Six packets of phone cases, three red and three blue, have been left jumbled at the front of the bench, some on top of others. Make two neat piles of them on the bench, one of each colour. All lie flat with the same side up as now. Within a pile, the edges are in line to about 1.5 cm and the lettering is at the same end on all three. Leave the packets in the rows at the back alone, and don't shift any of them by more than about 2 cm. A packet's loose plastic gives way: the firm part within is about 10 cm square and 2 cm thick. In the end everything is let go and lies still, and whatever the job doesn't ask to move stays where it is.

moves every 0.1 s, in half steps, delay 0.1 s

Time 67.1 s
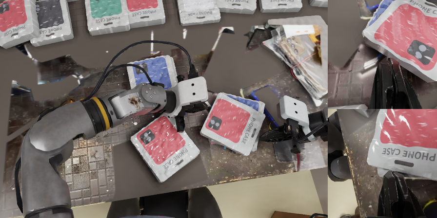C573 R556662281429570491518531593000e577607247 L524658307577562511517496402000e455616273

R494528506 L504532494
R487520507 L511524491
R484514507 L515518487
R481506509502496500500 L517510485
R475502510 L517508481498502500500
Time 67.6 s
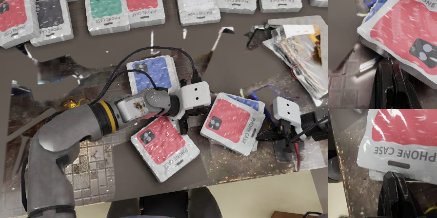C573 R554666283430571492519530593000e576610249 L527661307577562512518498402000e457619273

R481500509 L511508483
R483496509 L511504483496504498500
R483494509502496502500 L513500479496504498500
R484486507 L511492481496504498500
R485478507504496502500e498480506 L511482481496504498500
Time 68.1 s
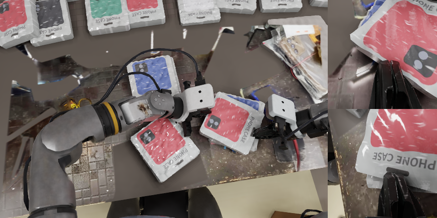C573 R552665284430571491519530593000e576609250 L528662306577562513518499402000e458619273

R485468507504496502500e500472502 L511472481496506496500
R488464505 L511466483496506496500
R486466503 L511466481494506496500
R488464503 L511464483494506496500
R488472505 L511472481494506496500
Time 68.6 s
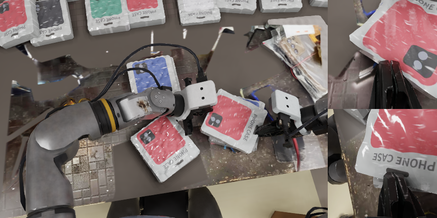C573 R552659284430571491518530594000e576605249 L528656306577563513518499402000e457616274

R488484505 L511484483496506496500
R487490507 L511492483496506496500
R487492507504498504500 L511492485496506496500
R487492509506498504500 L511494485496504496500
R487492509506498504500 L511494485496504496500
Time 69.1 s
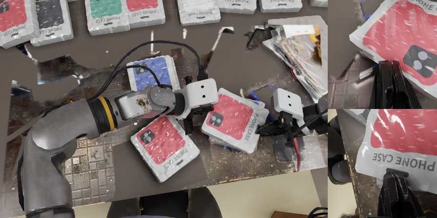C573 R552657284430571490518531593000e576603249 L528654305577563512518498402000e456614274

R487492507506498502500 L509494487498504496500
R487494507 L509496489
R489494507 L509496491
R491496507 L509496491
R491496507 L509498491
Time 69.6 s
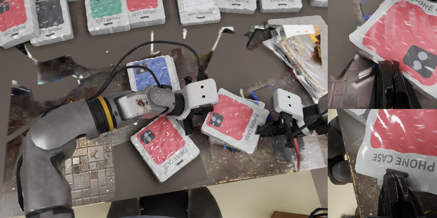C573 R552657283430571490518531593000e577603248 L528654305577563512518497402000e455614274

R491494507 L509498491
R491494507 L509498491
R491496507 L509498491
R491496507 L509498491
R491494507 L509498491
R491496507 L509496491
R491496507 L509496491
R482490505 L499492490498506498500
R472484500504500502500 L491486487498510498500
R464480496502502502500 L487482485498512498500
R462480493 L485484483500514498500
R466484496502502504500 L487486485500512498500
R464486496 L487488485500512498500
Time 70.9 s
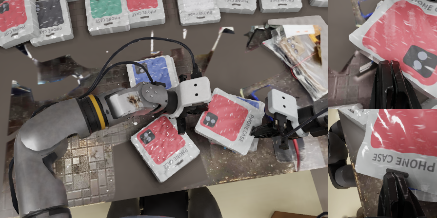C573 R547654282430571492520531593000e577600246 L524651304578563509514496401000e453612273

R464486496504502502500 L485488485500514498500
R460484493504504502500 L483488485502514498500
R460484493504504502500 L483490485502514498500
R460486495506502502500 L483490485502514498500
R458484495506502502500 L483490487500514498500
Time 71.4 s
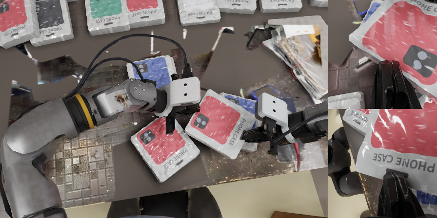C573 R541653279430571494524531592000e578597243 L519649303578562504508496400000e449610272

R460484495506502502500 L483490487500514498500
R460486495 L483492485500514498500
R458490495506502502500 L481496485502514498500
R458490495506502502500 L479498485500514498500
R458490495506502502500 L481498485500514498500
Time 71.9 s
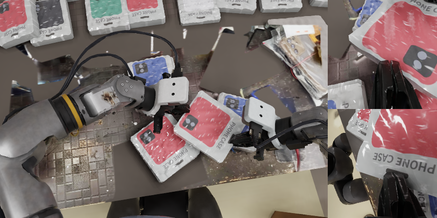C573 R535652277430571497527531591000e578595241 L514648302578562498501496400000e445609270

R460490495506502502500 L481500485500514498500
R460490495506502502500 L479500485500514498500
R458490495506502502500 L479502485498514498500
R466492498506502502500 L483504485498512498500
R466492500508502503500 L483506487498512498500
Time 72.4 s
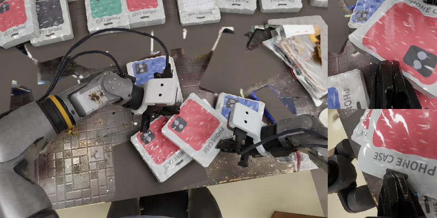C573 R528651274430571499531532590000e578595241 L509647301578562493493497400000e442608268

R464494500508502503500 L481508487498512498500
R460494499508502503500 L477510486498512500500
R458494499508502505500 L475510484498512500500
R458494499508504505500 L475510484498512500500
R458494499508504503500 L475512484498512500500
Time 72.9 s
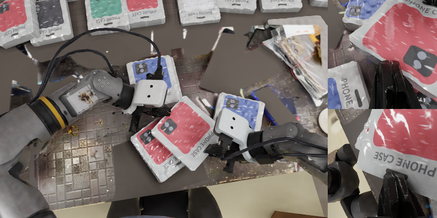C573 R521652272430572502534531589000e578595242 L504647299578562488487498401000e439608267

R460494499508504503500 L475512484496512500500
R466492502508502503500 L479510487496510500500
R466494504510502505500 L479512487496510500500
R464496504510502505500 L477516486498512500500
R462498501510504505500 L475518484498512500500
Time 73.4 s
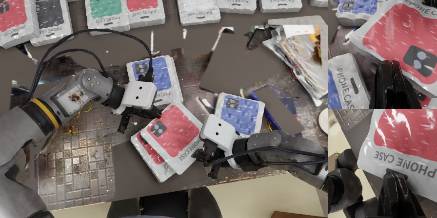C573 R514653269431572504538531587000e577596245 L499648298577562483480498402000e438609266

R462498501508504505500 L473518484498512502500
R460498501508504505500 L473520482496512502500
R460500501508506505500 L473520484496512502500
R470498506508504505500 L479518485496510502500
R479506509508504505500 L489526487496506502500
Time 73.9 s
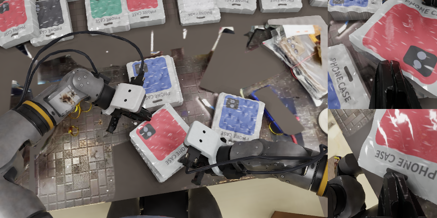C573 R508655267431572506540530587000e576599249 L495649297576562478474498404000e437611265

R487514511508502505500 L495538490
R491518513508502505500 L497540490
R493518516510500505500 L499538492
R493516518510500505500 L499538492
R495512510508500503500 L494532498
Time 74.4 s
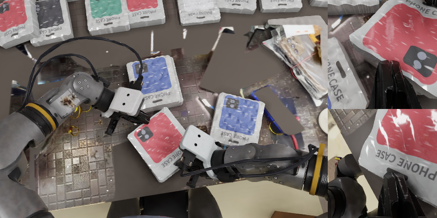C573 R507659266431572506540532586000e575602250 L494654296575561477472498404000e437613265

R498506504506500502500 L490524503498498504500
R504502494 L481516509498496504500
R511500487504498500500 L477514515498494506500
R509502487 L479514513498494506500
R509494483 L479502517498492504500
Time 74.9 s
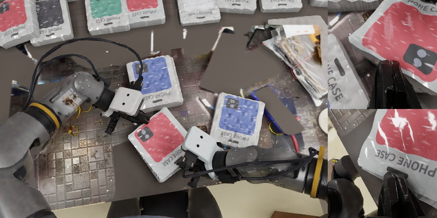C573 R507660267430571509541530586000e576602249 L493656297575561475470498405000e438615266

R511486479 L477490520498492504500
R514480475 L476482524500492504500
R507486478 L480488523500490504500
R503482484 L481488519500490504500
R501476488 L481482517498488504500
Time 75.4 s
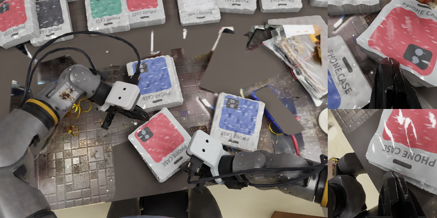C573 R509656264431571509541529586000e577598245 L492652299575561474468498405000e439613266

R503470486 L481476519500488504500
R503470484 L483474517498490504500
R505472486 L483476515498492504500
R503484488 L485488513498490504500
R503496490 L485500513498488504500
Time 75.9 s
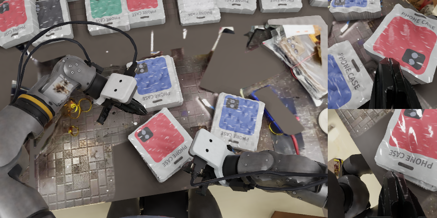C573 R510649263430571509541529587000e578594242 L491645300575561474469498405000e438610266

R503504492 L487504511500490504500
R502504496 L487506511500490504500
R502504496 L487506511500490504500
R502504496 L485506513500490504500
R502504496 L489506511500492504500
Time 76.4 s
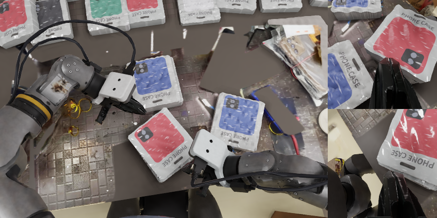C573 R510649263430571508541530586000e578594242 L490645300575561475470497405000e438610266

R502502498 L491506507500494502500
L496504504
hold
hold
hold
